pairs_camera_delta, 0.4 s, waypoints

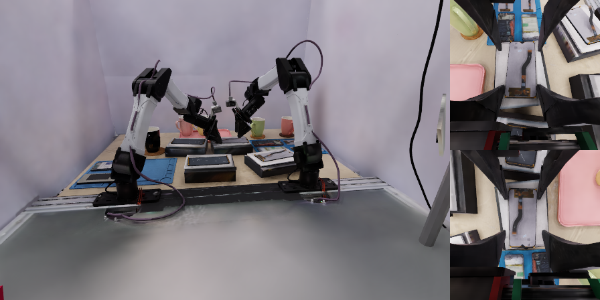R 62 -90 1119, -69 69 21, -9 -37 92, 85. L -25 -61 1119, 89 38 24, 10 36 -93, 75. Camera 419, 0 -93 -36

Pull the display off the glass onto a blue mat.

R: position x=-5 y=+4 z=-1 rotation rx=-0.2 ry=-0.4 rz=+0.2 grip=+1 | L: grip=-13
